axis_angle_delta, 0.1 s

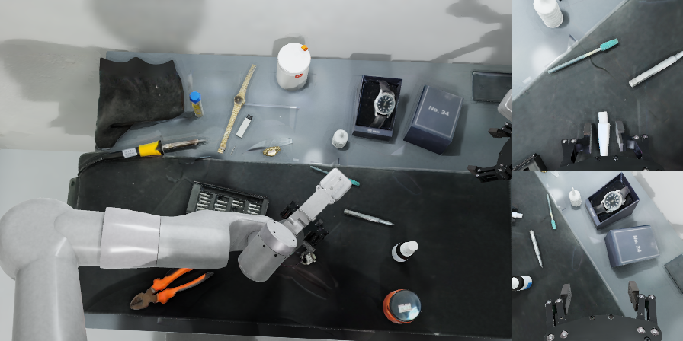R 460 -391 202, 29 50 -82, 86 -50 0, 71. L 367 -106 20, 39 -33 -86, -65 -76 0, 31. Camera 142 -10 1208, 26 1 -97, 4 -100 0

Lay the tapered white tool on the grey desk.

right position: 0.0 0.0 0.0; rotation: 0.92 0.12 -0.37 0.1
left position: 0.1 -0.1 -0.6; rotation: 0.14 0.99 0.02 0.4; gripper: 1.7
